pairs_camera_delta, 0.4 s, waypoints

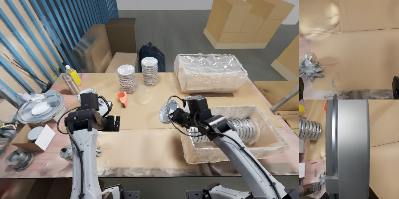R 112 89 646, -52 2 86, 76 47 45, 20. L -202 120 615, 1 24 97, 100 2 -2, 98. Camera 838, 0 -66 -75

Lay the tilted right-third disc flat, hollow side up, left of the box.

R: position x=-136 y=+32 z=+77 rotation rx=-5.8 ry=-9.0 rz=+12.9 grip=-20 | L: position x=+0 y=+0 z=+0 grip=+1
